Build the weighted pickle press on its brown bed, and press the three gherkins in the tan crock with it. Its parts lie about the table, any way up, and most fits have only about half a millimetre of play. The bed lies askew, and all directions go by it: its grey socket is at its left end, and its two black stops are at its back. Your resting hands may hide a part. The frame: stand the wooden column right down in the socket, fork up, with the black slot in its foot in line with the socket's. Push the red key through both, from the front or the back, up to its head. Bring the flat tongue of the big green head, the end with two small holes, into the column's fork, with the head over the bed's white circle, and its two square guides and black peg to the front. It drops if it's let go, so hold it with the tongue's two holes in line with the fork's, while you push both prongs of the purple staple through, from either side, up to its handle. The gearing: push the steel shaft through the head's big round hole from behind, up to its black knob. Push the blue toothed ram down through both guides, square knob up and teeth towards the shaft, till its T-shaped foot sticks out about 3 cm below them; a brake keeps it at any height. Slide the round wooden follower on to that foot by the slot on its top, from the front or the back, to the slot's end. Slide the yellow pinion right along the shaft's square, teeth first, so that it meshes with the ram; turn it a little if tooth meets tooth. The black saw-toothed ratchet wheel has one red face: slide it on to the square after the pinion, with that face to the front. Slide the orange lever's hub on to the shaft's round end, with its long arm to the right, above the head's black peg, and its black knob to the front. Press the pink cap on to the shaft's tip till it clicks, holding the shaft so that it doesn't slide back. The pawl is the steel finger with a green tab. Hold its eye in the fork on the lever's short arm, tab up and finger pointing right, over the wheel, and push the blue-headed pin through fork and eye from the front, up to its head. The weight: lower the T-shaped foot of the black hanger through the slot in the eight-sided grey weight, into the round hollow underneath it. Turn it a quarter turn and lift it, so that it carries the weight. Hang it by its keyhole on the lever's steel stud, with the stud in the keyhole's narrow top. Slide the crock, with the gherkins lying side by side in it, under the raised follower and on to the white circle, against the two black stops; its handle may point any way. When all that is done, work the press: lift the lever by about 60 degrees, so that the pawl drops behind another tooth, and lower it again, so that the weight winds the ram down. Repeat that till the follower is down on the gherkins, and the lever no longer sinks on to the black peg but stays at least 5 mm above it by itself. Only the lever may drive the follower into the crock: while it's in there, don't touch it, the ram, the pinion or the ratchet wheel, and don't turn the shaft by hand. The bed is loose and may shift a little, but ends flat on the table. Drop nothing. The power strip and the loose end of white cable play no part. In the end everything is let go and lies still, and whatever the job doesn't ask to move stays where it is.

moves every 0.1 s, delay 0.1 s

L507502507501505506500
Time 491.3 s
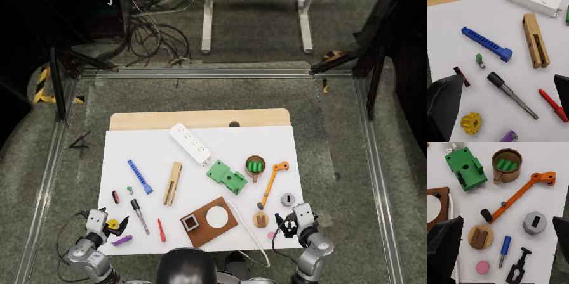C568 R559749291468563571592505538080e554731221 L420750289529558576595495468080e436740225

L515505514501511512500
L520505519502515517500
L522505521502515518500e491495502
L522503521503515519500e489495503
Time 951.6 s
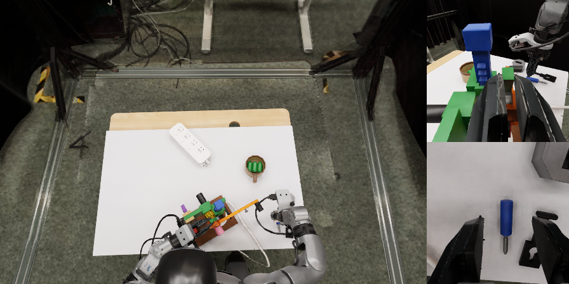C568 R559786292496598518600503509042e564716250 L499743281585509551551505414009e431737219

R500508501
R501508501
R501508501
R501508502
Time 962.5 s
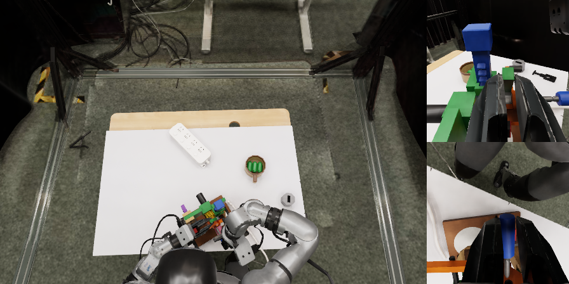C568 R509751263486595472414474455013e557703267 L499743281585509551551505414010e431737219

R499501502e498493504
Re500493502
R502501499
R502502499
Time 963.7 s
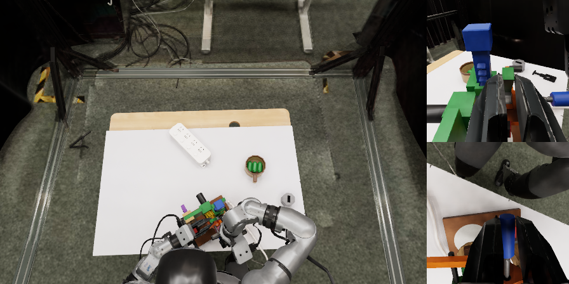C568 R508751263487595472414476456013e556701269 L499743281585509551551505414010e431737219

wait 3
R500500501
R499500502
R499500503
R498500503
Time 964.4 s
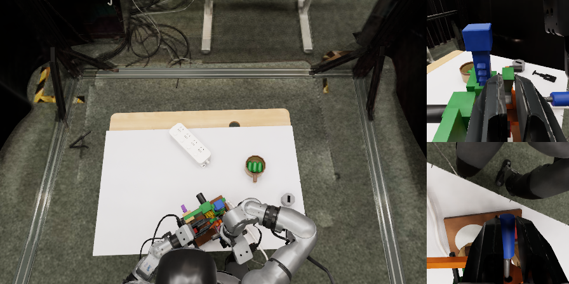C568 R509751263488595472414476456013e556701269 L499743281585509551551505414010e431737219

R498499504500501499490
R497499504e496492505
R497499506e495491506
R496499507
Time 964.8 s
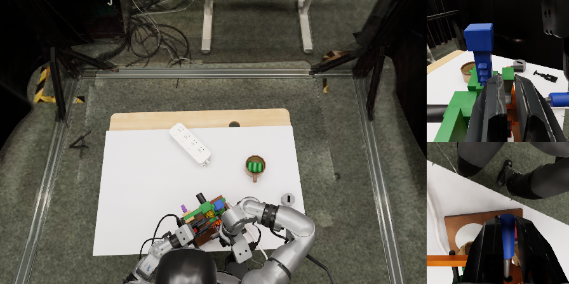C568 R508751265488595473414477456013e555701270 L498743281585509552552505414010e431737219

R497501506
R496500507
R500500500500500500490
R500500500
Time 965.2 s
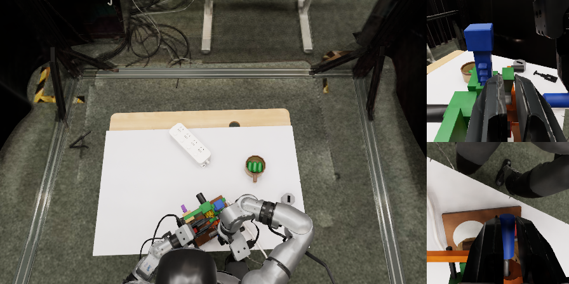C568 R507751266488595472414476455013e554700271 L498743281585509552552505414010e431737219

hold
hold
hold
hold
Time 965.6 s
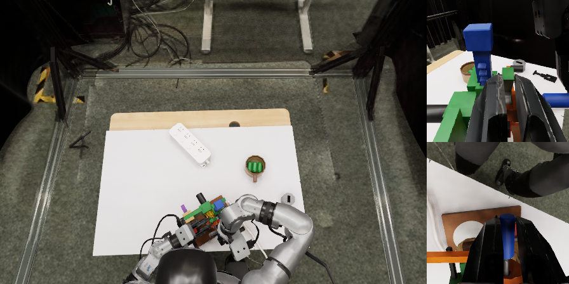C568 R507751265488595471414476455013e554699271 L498743281585509551551505414010e431737219

R500500503500501499490
R499500504
R498500504500502498490
R498499504500503498490
R497499506500503498490
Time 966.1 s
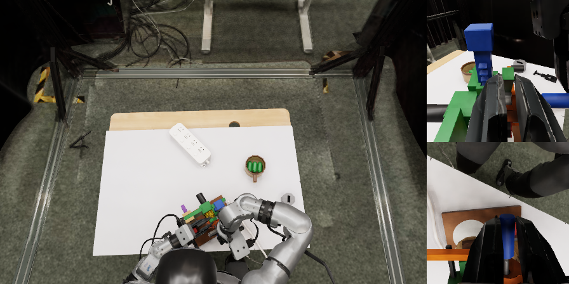C568 R506751266489595472414477454013e553699272 L498743281585509552552505414010e431737219

R497499507
R497499506
R497499508
R500500500500500500490
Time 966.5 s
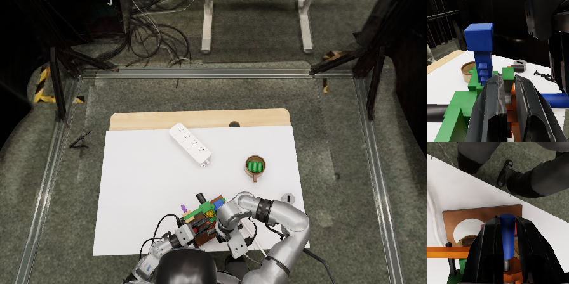C568 R506751267491595471414478454013e552699273 L498743282585509552552505415010e431737219

hold
hold
hold
hold
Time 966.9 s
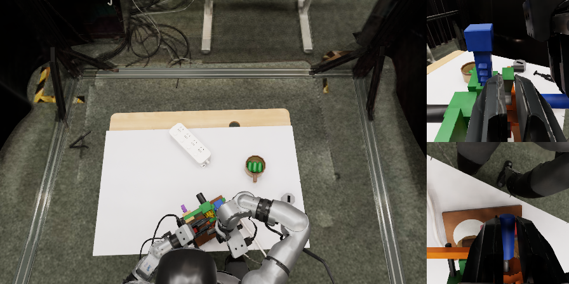C568 R506751267491595470414477455013e552699273 L498743281585509552551505414010e431737219

hold
hold
R499499503 L500501500500499500520
R499499504499501499490 L500501500500499500520
R498499505 L499500501500499500516
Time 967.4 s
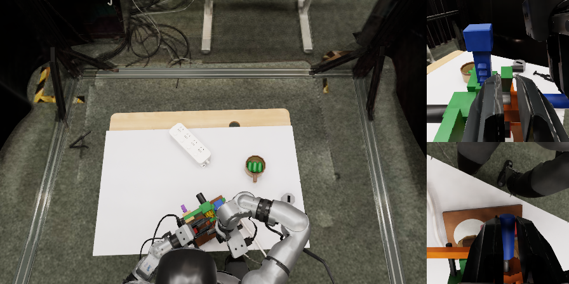C568 R506751267491595471414478455013e552699273 L499743281585509551551505414026e431737219

R498499505499503499490 L499500501
R498499504
R497499506e494493505
R497499505e494492505
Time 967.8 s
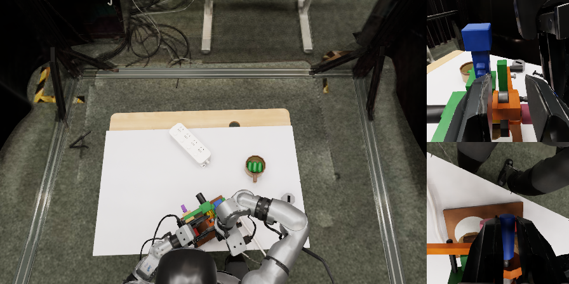C568 R505751269491595471413478456013e551699274 L499743281585509551551505414028e432737219

R497500505
R496501505
R497500506
R498500505
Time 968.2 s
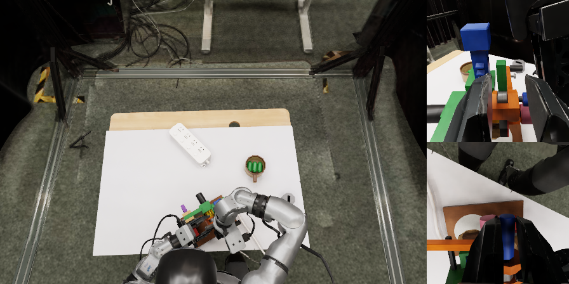C568 R504751270491595470414478455013e549698275 L499743281585509552551505414028e432737219

R500500500500500500490
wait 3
R499500503
R498500506501501500490
R498499508
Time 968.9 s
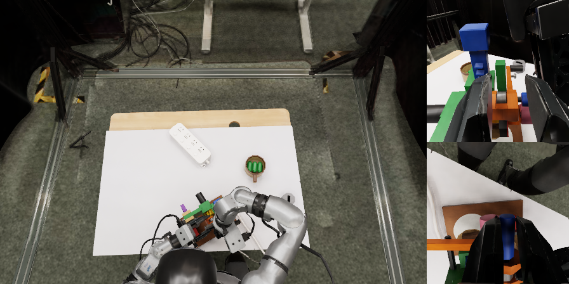C568 R504751270491595470414478455013e549698275 L498743281585509552551505414028e432737219

R497499509502502500490
R498499507
R498499505
R498499505
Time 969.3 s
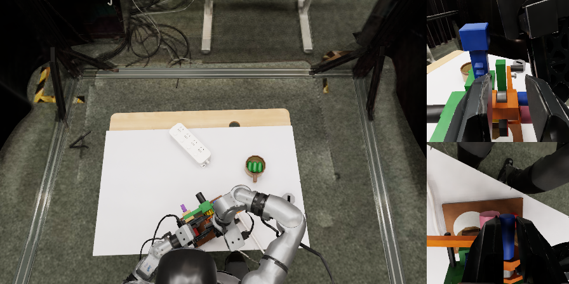C568 R504751271491595470414478455013e548697275 L498743281585509552552505414028e431737219

R498499504
R498499504
R498499504
R498499504
R498499504
R498499504501501500514
R498499504502501500507
R498499504501501500505 L492499495
R498498501 L485498488
R499489503 L472497488499502501500
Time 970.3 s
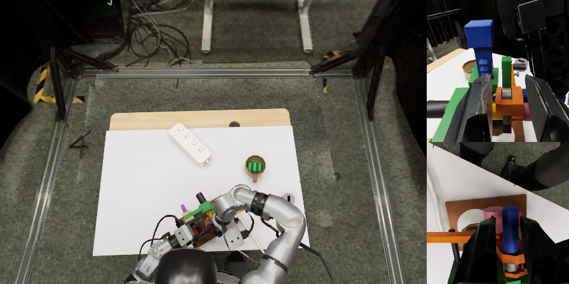C568 R504751273492596473412480457020e548697275 L496744280584512552552505415028e429734217

R500480505 L464494492498502501500
R500478504 L467494496497502501500
R500477501495503505500 L466494501496501501500
R500476499492507508500 L464496504496501502500
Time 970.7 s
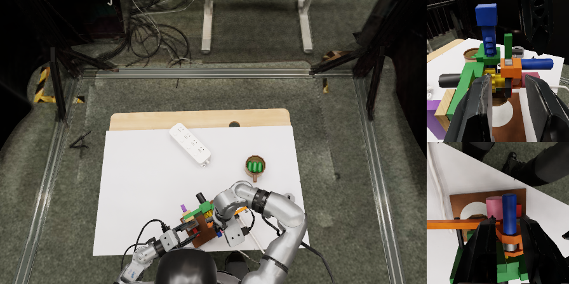C568 R504745275491596473412479457020e549693275 L484744277585516549550503413028e423727213

R499475499491508509500 L464498506495501503500
R495477497491508510500 L461500507496500503500
R494479497491509511500 L458500507496499502500e492487497
R494483497491509511500 L460500507497498502500e495490497
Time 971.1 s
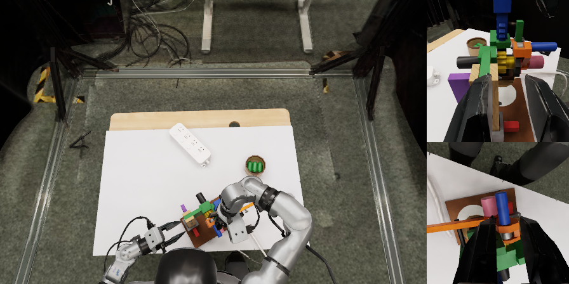C568 R505738275479592466410468470020e552690273 L472745277586523546548499412028e419722212

R493483497491509512500 L459499508
R492483498491509512500e507495494 L457499508499498501500
R493483499492509511500 L458500508
R493484499492509511500 L457499508501498501500
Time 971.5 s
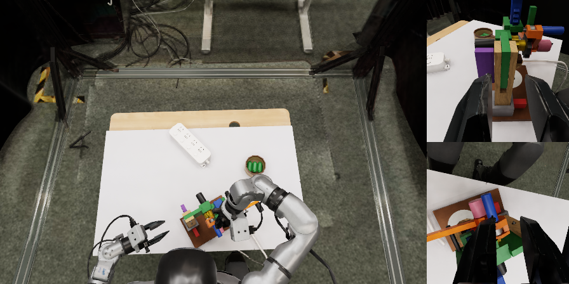C568 R504733275465585461411456484020e555689271 L459746278585525546548497412028e417719212

R493484499491510512500 L456499508502497501500
R494485499492510511500 L457498508502497502500
R493482501491511513500 L471498506502497501500
R492480502490513515500 L484496505e501502502
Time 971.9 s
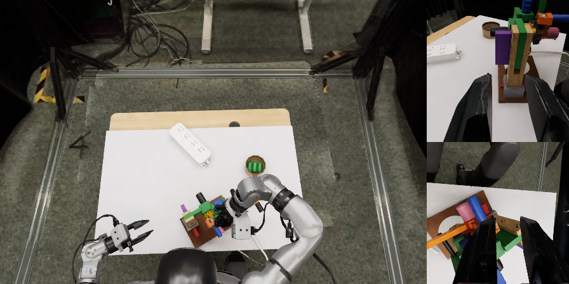C568 R503729275452578459415447499020e558689269 L448747278584526547549498413028e417719213

R491478504489515517500 L493495504
R492477506489515517500 L494496504
R492477508490515517505 L495498504
R493478509490515517500 L495498503
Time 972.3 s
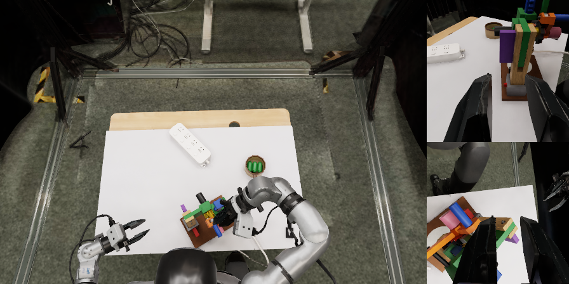C568 R501724276433563460427435521021e561689265 L447746278584525547549499413028e417720213

R494479511491516516506 L495498503
R494479512491516517500 L495498503
R495480514491517517506 L495498503
R496482514491516517505 L495498503
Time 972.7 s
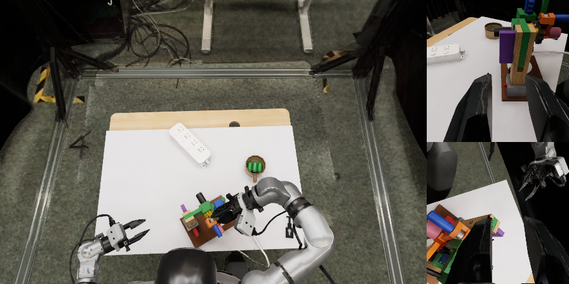C568 R500719279417547469444428541029e563690262 L447746279585525547549499413028e417720213

R498483516491516516507 L495498503
R499484517491516516505 L495498503
R502486519491517516507 L495498503
R503488520491518516505 L496498503
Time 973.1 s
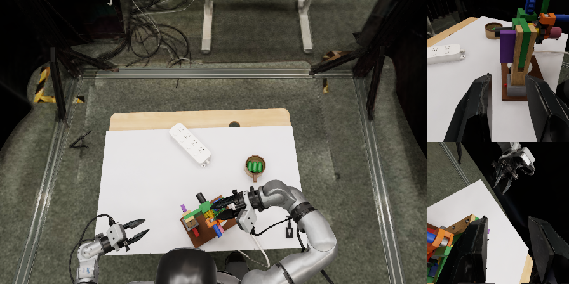C568 R499716284407530481464427559037e565692260 L447746279584525548550499413028e417720213

R504490519492517515507 L497499502
R504491517493515513505 L498500501
R504492515495512511500e503509494 L498499501
R504494513496510509500e503509494
